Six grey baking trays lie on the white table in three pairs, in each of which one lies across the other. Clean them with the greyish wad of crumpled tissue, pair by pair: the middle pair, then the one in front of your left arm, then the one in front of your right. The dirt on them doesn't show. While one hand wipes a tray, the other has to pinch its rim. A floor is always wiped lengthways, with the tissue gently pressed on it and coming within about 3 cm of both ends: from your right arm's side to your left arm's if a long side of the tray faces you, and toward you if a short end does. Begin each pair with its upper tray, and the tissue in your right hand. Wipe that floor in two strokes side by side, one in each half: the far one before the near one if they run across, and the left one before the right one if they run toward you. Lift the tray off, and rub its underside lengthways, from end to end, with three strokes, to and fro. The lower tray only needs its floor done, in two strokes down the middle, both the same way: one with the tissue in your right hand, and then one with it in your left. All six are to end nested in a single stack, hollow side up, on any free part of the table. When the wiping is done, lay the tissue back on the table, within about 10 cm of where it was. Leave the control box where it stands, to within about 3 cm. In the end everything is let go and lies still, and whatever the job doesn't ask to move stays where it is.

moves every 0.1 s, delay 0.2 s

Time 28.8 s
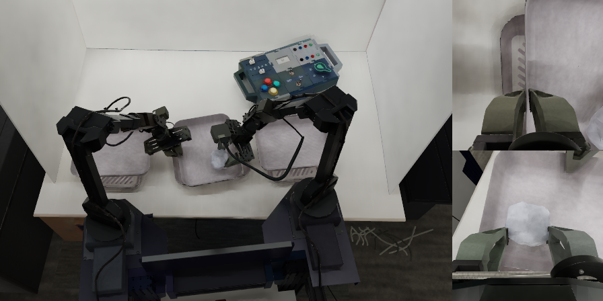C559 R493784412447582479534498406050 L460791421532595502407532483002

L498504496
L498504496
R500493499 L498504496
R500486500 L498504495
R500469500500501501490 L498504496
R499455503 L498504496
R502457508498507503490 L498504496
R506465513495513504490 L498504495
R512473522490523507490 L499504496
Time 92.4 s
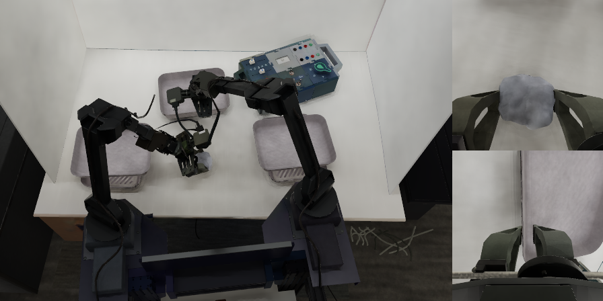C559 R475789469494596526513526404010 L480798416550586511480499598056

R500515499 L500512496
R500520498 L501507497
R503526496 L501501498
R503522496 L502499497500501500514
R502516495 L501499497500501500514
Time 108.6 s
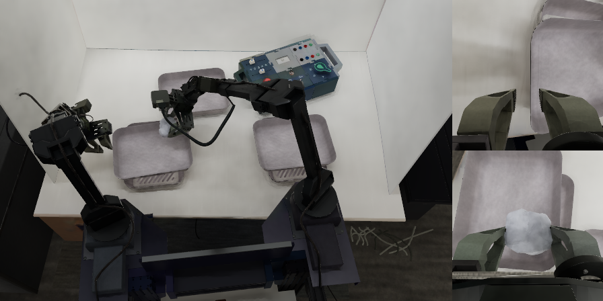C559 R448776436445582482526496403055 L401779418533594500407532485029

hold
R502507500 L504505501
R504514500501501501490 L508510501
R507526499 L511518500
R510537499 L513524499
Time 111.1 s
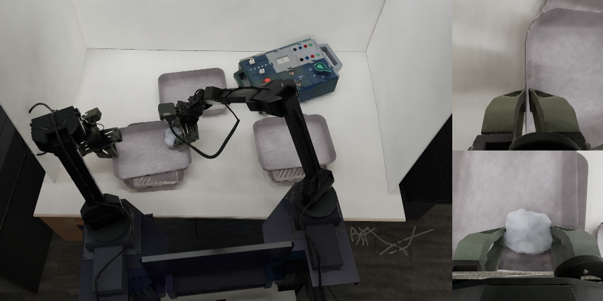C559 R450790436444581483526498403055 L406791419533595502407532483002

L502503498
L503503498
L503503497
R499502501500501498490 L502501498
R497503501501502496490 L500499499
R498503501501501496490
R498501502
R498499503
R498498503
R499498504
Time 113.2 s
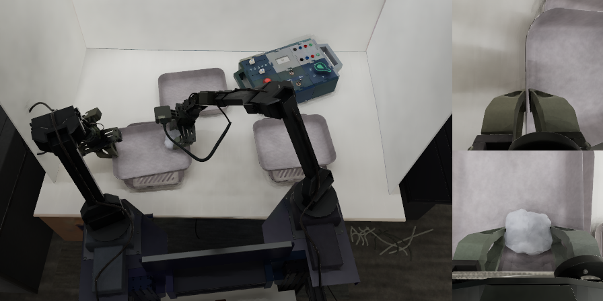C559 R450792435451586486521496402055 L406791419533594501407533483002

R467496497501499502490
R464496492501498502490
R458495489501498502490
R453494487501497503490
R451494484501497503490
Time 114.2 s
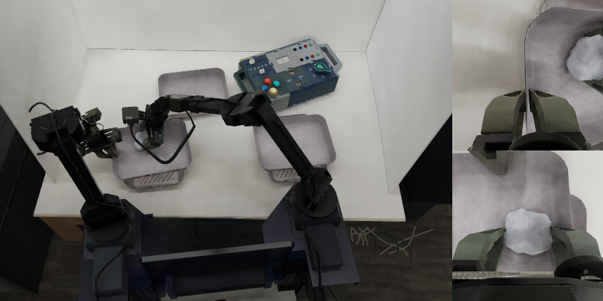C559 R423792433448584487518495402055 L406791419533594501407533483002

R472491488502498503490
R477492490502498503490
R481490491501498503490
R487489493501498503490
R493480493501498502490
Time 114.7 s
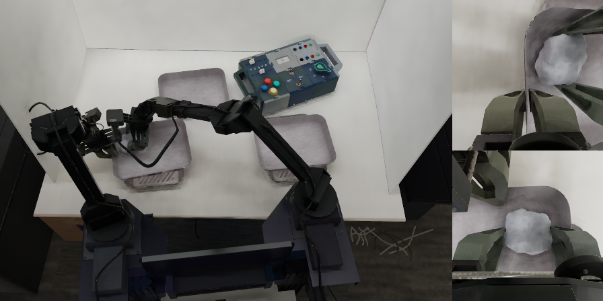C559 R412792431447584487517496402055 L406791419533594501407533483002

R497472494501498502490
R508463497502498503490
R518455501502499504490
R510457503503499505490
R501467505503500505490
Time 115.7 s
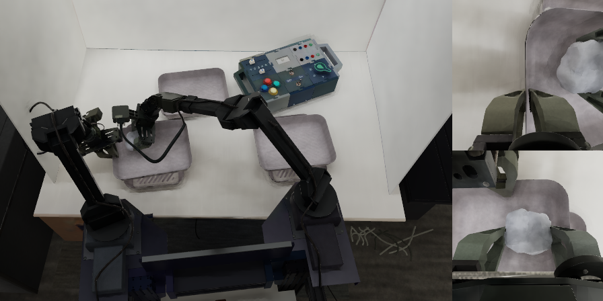C559 R419787430448584486518494402055 L407791419533594500407533485002

R496491500
R494489499
R495490500
R495490500
R495491500
R496491500
R496492500
R496492500
R497494499
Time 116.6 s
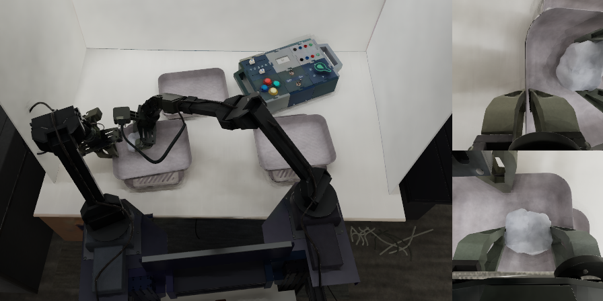C559 R420789430450585485518493402055 L407791419533594500407533484002

R498496499
R499498499
hold
hold
hold
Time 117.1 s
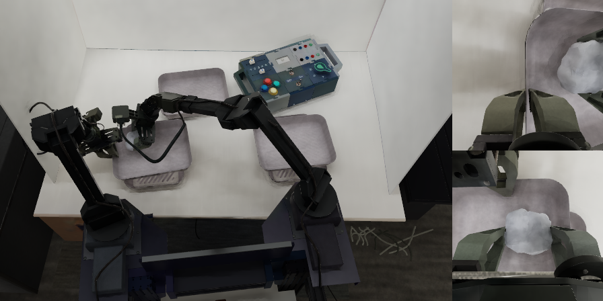C559 R419787430449585486518494402055 L407791419533594500407533484002

R507496498
R514492497
R537492492
R556494489
R566500489501502498490
R571510490501504496490
R561517489501503496490
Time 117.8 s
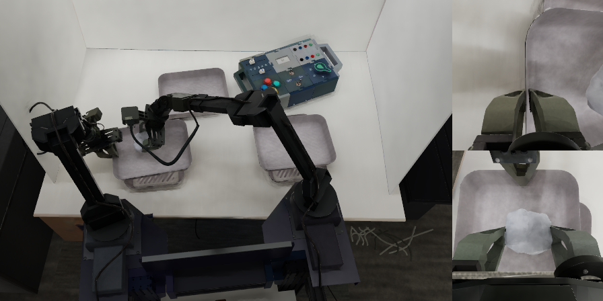C559 R430782426447584486520496402055 L407791419533594500407533484002

R551521491500503496490
R536526494499502497490
R525530497499502497490
R517530499498502497490
R514529500498502496490
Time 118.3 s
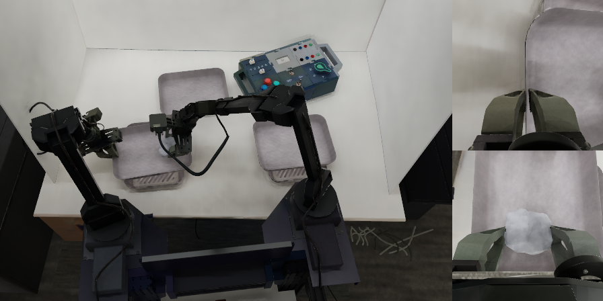C559 R449784422448585490517499402055 L406791419533594500407533484002

R513527498497501496490
R512523497497500496490
R512522497497501495490
R512521498497501495490
R512520498497501495490
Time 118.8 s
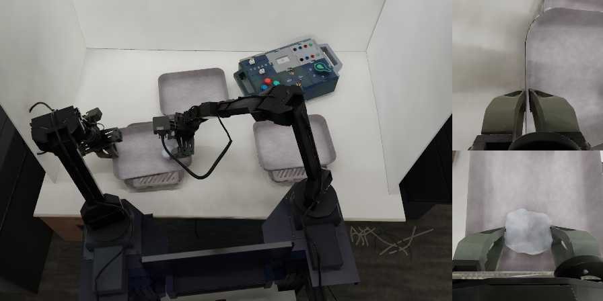C559 R450787422447584491517500401055 L406791419533594500407533484002

R512520498497501495490
R510515498498500497490
R506509499
R503505499
R501502498
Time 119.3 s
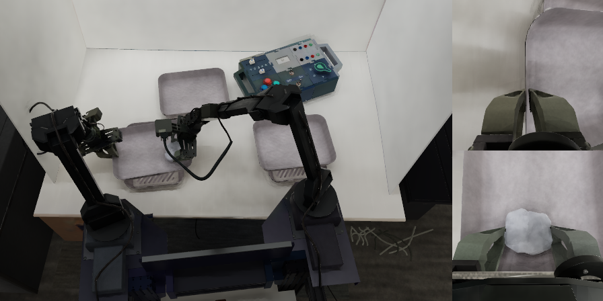C559 R452791422449586490516498401055 L406791419533594500407533484002

R500502499
hold
R501502499
R501502499
hold
hold
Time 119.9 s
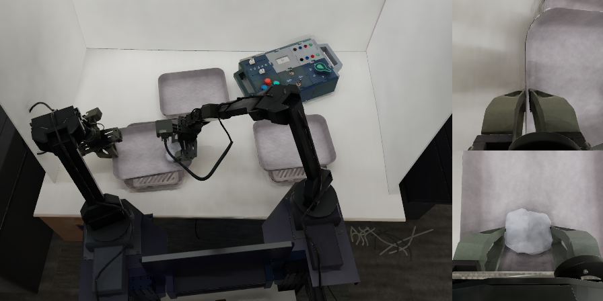C559 R452792422450586490516497401055 L406791419533594500407533484002

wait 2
R500501499499500504490
R500501500498501509490
R499501500498502508490
R499500501498503504490
R498499500
R495498498
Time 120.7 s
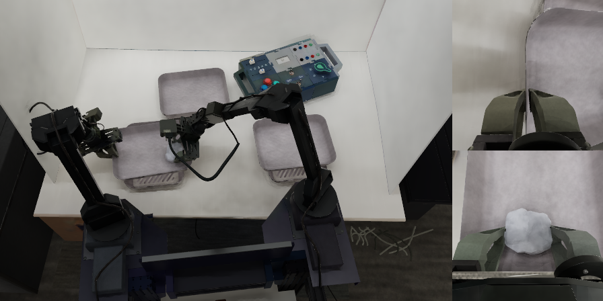C559 R452792422443581488517497401055 L406791419533594500407533484002

R482499492
R468498486500499500490
R470498485
R465497483501496500490
R461496485
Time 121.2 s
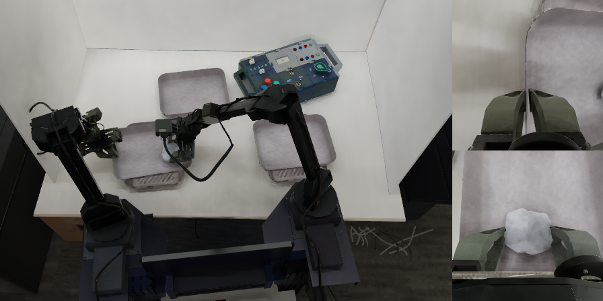C559 R448792421443581489514497401055 L406791419533594500407533484002

R456496484
R454495484501497500490
R453495485
R454494486501497501490
R454494486501497501490
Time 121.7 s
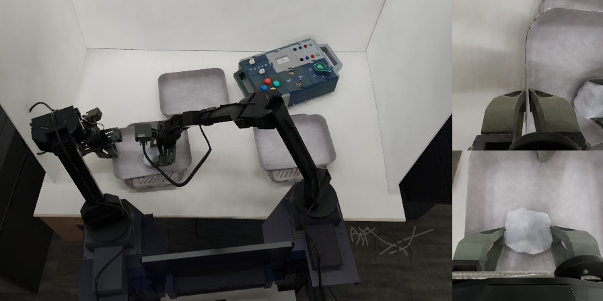C559 R433792417444582488516497401055 L406791419533594500407533484002

R453493487
R464494489
R473493490
R483492493
R489493494
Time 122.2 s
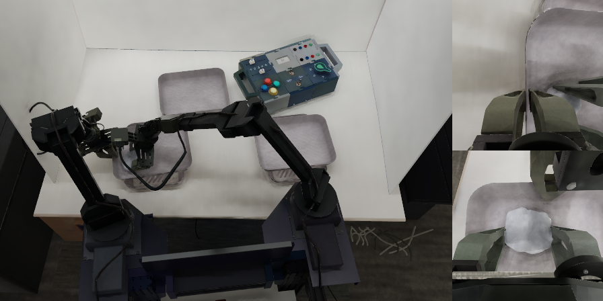C559 R418792414446583488517497402055 L406791419533594500407533484002

R492493496
R491492495
R500500500500500500490
R500500500
hold
hold
R499499498
hold
hold
R499498499
R498498499
R498498499
R499498499
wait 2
R499499499
R501491499
R503484500
R516469502
R527456506500500500490
R537441512500501502490
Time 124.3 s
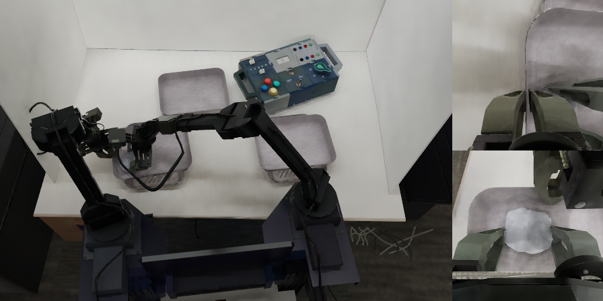C559 R417792413446583487518497402055 L406791419533594501407533484002

R542431517500503505490
R540436519493510507490
R535444518486516508490
R533448520478524511490
R534447521472530513490
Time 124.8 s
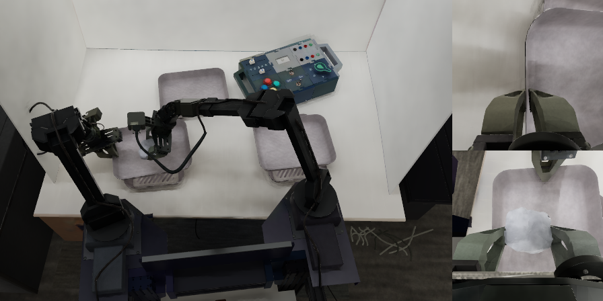C559 R436775416447583484513489401055 L406791419533594501407533484002

R535446524468533516490
R536445524467533517490
R536446523468533519490 L500493500
R537446523469533521490 L498485501
R537446523470532524490 L505473505501500495499
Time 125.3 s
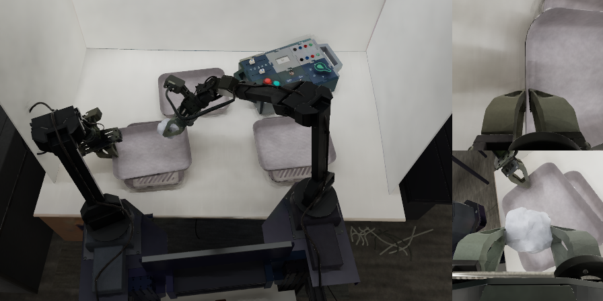C559 R453757426425563480476446419055 L406791419533594500407533484002

R538447523471532525490 L511464510501499490499
R539446525473532528490 L529462521503498478499
R541446525474532529490 L545463528504498467499
R543446526477531532490 L554465533505499459499
R544446526479529533490 L558466534505499455499
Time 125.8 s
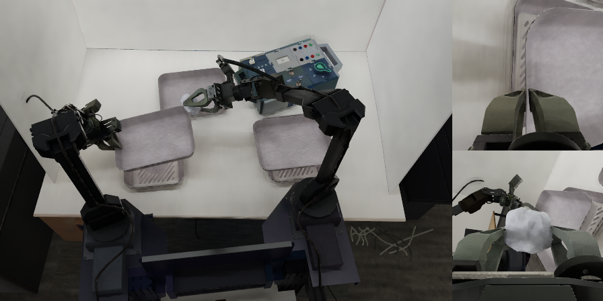C559 R469740435405532499470412464055 L411780421545590500412544483002

R542449525483526533490 L558466534506499453499
R541451524487524531490 L557465534507500453499
R523457517491519526490 L554467531508501457499
R507462512494514521490 L550469529509501461499
R485471503497508513490 L541474524509501468499
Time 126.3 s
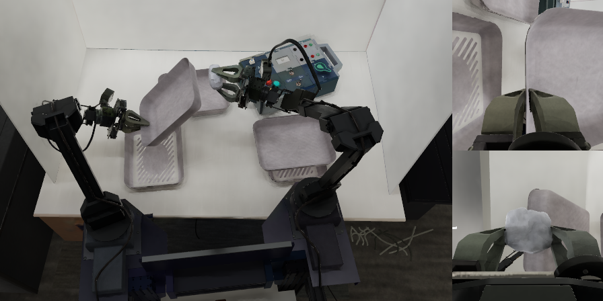C559 R489719447409491541511401502055 L437765436592537507463592490002

R471476498500503507490 L533477520508500474499
R472483496501501503490 L521483514507500482499
R478484499502500502490 L514488510506500488499
R488489502 L506492507504499493499
R493491502 L503495503502500496499
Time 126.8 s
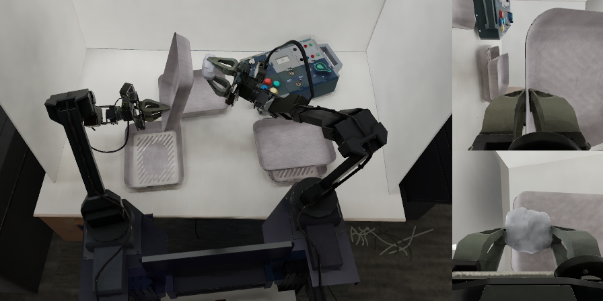C559 R483711447416481551525403506055 L452757444600498508502600500002

R496491502503500501490 L502496502502500498499
R496491501503500501490 L501497501
R496492501503499501490 L502497501
R496491501503499501490 L501497501
R497494501 L501498500
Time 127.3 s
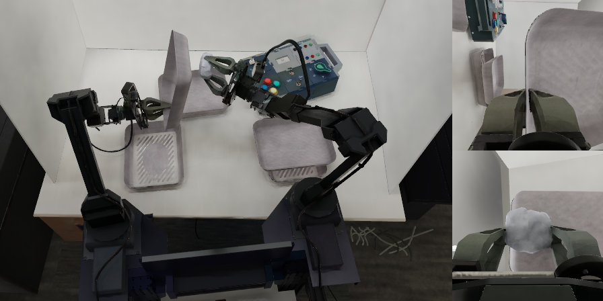C559 R482711448416481551526404506055 L453756445599494509506600501002

R498496500
R499497500
hold
hold
hold
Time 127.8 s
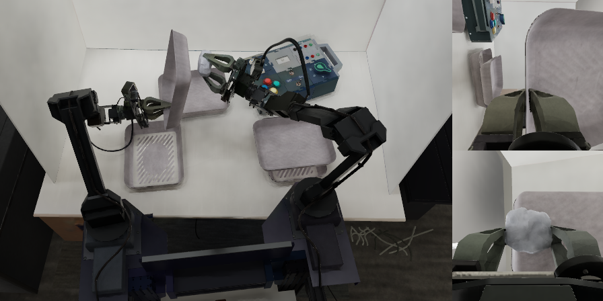C559 R481709448416479550527404504055 L454755445599493508507600502002

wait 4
R498500499
R495499500
R492499499
R492499499
R494499500
R494499500
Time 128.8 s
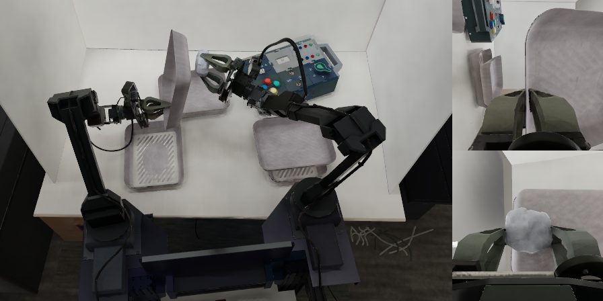C559 R479708447416479550527404503055 L454755445599493508507600502002

R493498501
R493499500
R493499500
R493498501
R494498501
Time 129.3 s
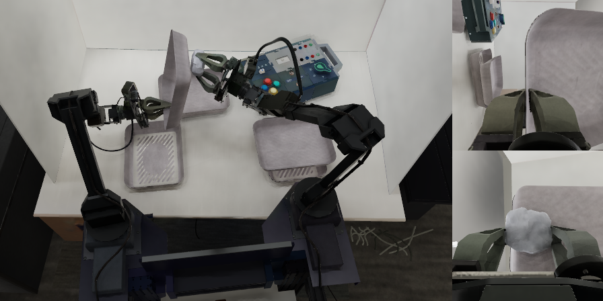C559 R476707447416479550527404504055 L454755445599493508507600502002

R494500500
R494500500
R500500500
R500500500
hold
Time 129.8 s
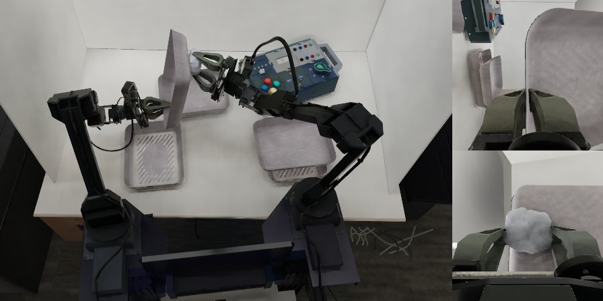C559 R474707448416479551527404504055 L453755445599493509507600502002

hold
R497500499
R494500499
R494500499
R495500497
R493509496
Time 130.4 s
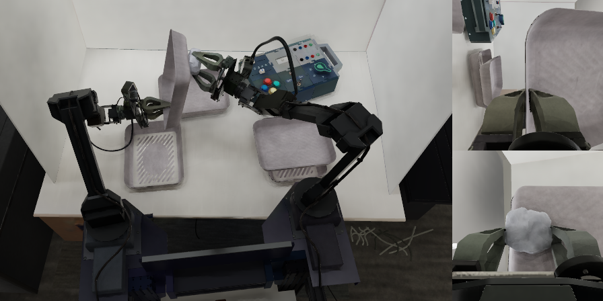C559 R474707448417479551527404504055 L453755445599493509507600502002

R490520496
R486532493
R484540491 L502500499
R483544489
R482545487
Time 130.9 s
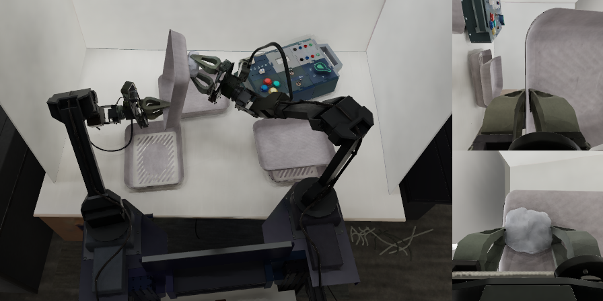C559 R472713450418478552528404502055 L453755445599493509507600502002

R482545486499497499490
R482545485499497499490
R481544484499496499490
R481543483500496499490
R482542485500496499490
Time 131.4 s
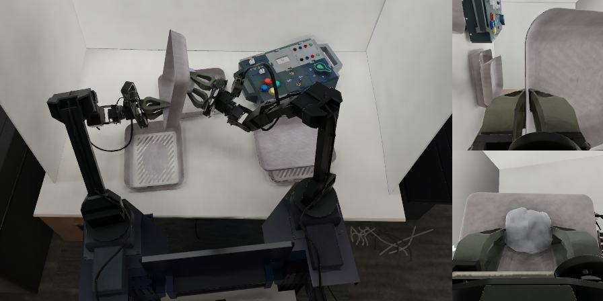C559 R467731450419478554528404502055 L453755445599493509506600502002

R481539486500496499490 L502499500
R481538486500497499490 L502499500
R483532486501497500490 L501498500
R485524486501496500490
R486518486501496500490
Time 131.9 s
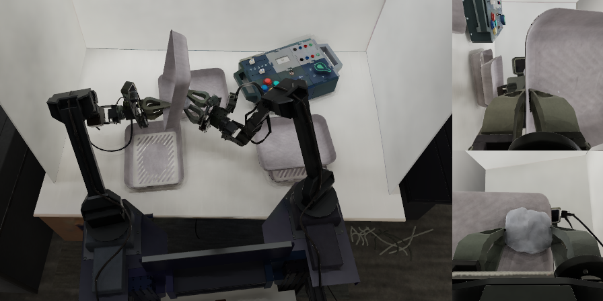C559 R463750449418479554527404503055 L453756445599494509506600502002

R493498487500496500490
R499481488500496500490
R506457489500496500490
R513438491501497501490
R518428493502498502490 L501502500
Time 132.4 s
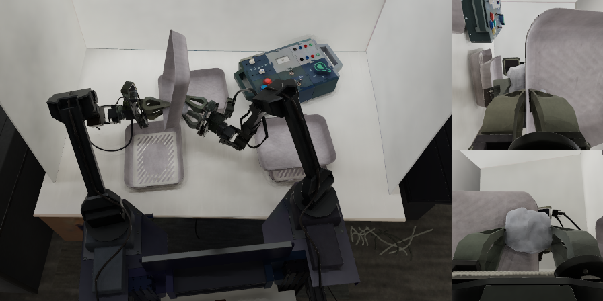C559 R462753448418480553525403504055 L453755445599493509507600503002

R519429492501497501490 L502502499
R520432493 L502501499
R521433494 L501502499
R520438495
R519441496
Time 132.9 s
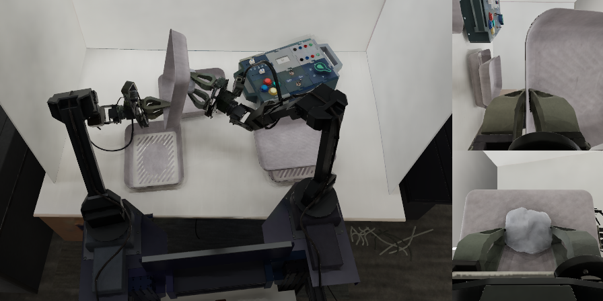C559 R468728449417479552526404504055 L453755445599492509507600503002

R515453497 L498501500
R510465499 L498499501
R500492499 L498499501
R492511499 L498499501
R486527497 L498500501
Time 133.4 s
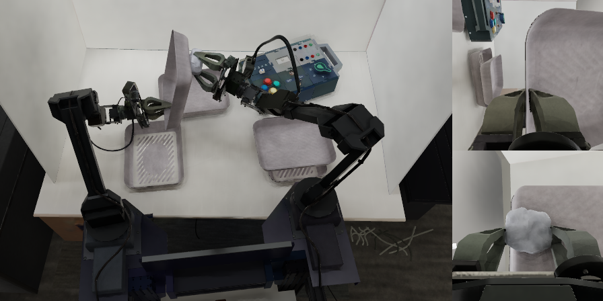C559 R475707448416480550526404504055 L454755445599493508506600502002

R483537495
R483544491
R487532490
R487532489
R486537489
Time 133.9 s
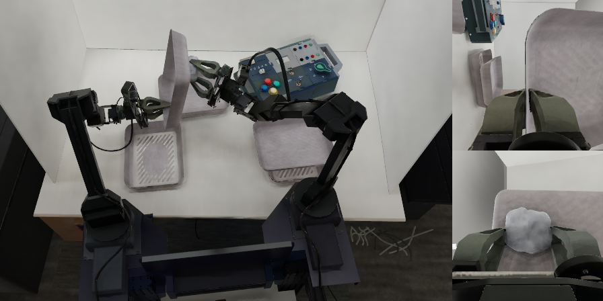C559 R471717450418478552527404502055 L453755445599493509507600502002

R484544488
R487532487
R487531487
R486536487
R484542488
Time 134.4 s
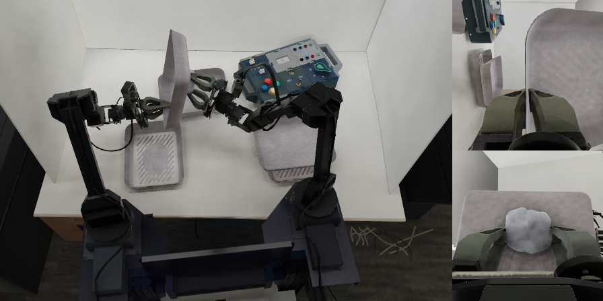C559 R468731450418478553527404503055 L453755446599493509507600502002

R487528489
R487525489
R485530489
R484534489
R485526489
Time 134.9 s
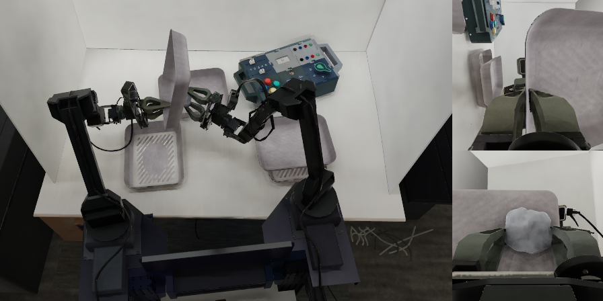C559 R464746448418479553527404504055 L453755445599493509507600502002

R486520488
R491512489
R493505489
R504499491
R511497492
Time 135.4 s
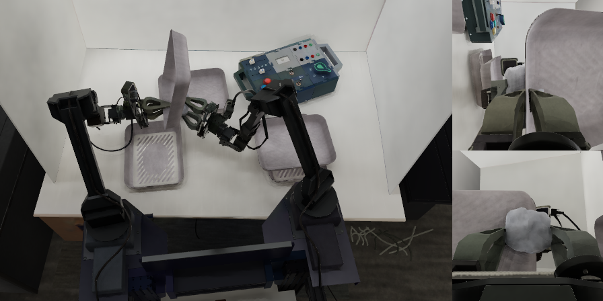C559 R461756448418479553527404504055 L453755445599493509507600502002

R514496493
R520489496 L497500501
R526479500 L494500503
R521482501 L495501502
R512489500 L495500502
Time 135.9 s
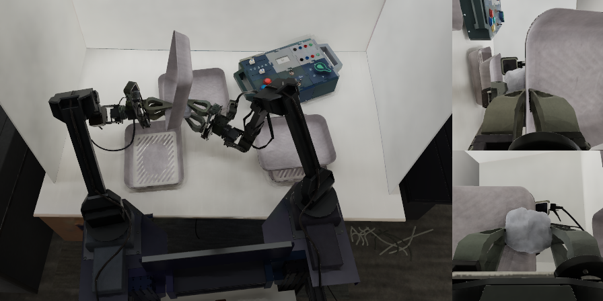C559 R465755446416479549526404504055 L455755445600493507507600502002

R503495497 L496500502
R500495496 L498500501
R500500500
R500500500500500500490
hold
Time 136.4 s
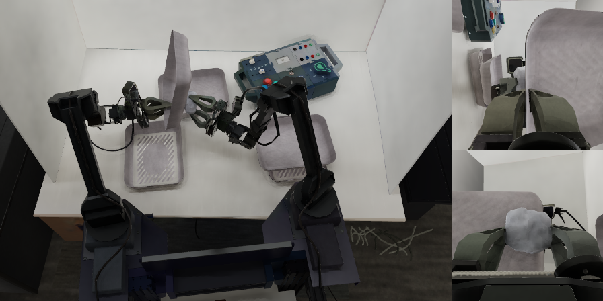C559 R468753447416479550526404503055 L454755445599493508507600502002

R502500500
R502499500
R502499500
R502499499
R502500499
R502499500
R502500500
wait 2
R501498500
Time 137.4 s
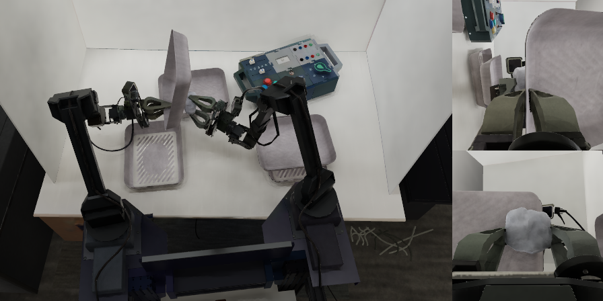C559 R468753447416479550526403504055 L454755445599493508507600502002

R500498500
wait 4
R507501501 L498498506500500505499
R514503502 L496496511499500509499
R528508502500498499490 L490491528498500522499
R538514502499497497490 L485488541498500532499
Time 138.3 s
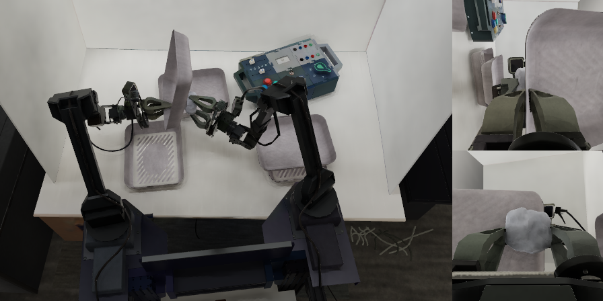C559 R469753447416479550526404504055 L454756446600496508504600500002

R531516494498489493490 L480492551499499541499
R519516484497482489490 L479496555499499544499
R503514472501473481490 L480503557499500546499
R494513466506468475490 L482507558500501546499
R489511466514467472490 L483516557500502544499
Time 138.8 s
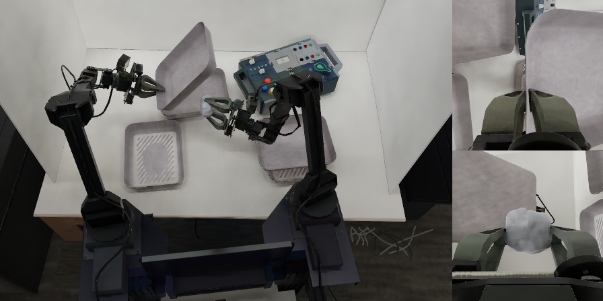C559 R480757445408488537516402508055 L446756463588547505454588489002

R489511469520468471490 L483524555499502542499
R491510474525471471490 L485534547499501535499
R492509477527473472490 L487542540500500529499
R490507477530474474490 L492543527501500518499
R489506478532475476490 L496539519503500510499
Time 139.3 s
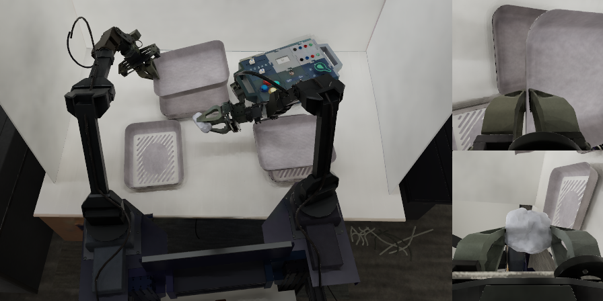C559 R476761431404526492476405481055 L438767482545589497411544486002

R489506479533476478490 L500526514504500505499
R490506481535477479490 L501515511504499502499
R489504481536477482490 L504505508503500501499
R488503482537477484490 L504500506
R488502484534479488490 L503498506503500501499
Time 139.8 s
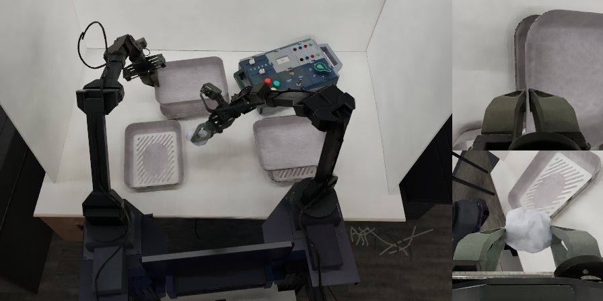C559 R473765420427565482465440428055 L436782487533594496406532486002

R488501487532480491490 L503497506503500501499
R489501490526484494490 L504497506
R491502491521487496490 L503497505
R494503493514492498490 L504496505
R496502495509495499490 L502496504
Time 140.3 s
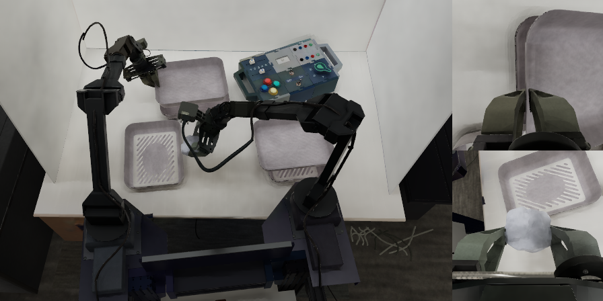C559 R470765413443582496487487402055 L436783487532595497406532486002

R497502498504499499490 L501497503
R497502500 L500496502
R498503500 L500497502
R497501500 L500497502
R498502500 L500497502
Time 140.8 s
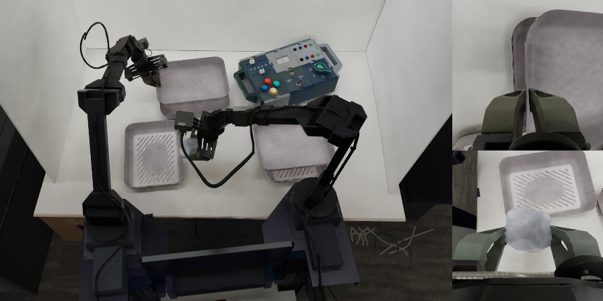C559 R469766411445583502495498400055 L437783488532595498406532487002

R497502500 L500498501
R498502499
R499502500
hold
hold
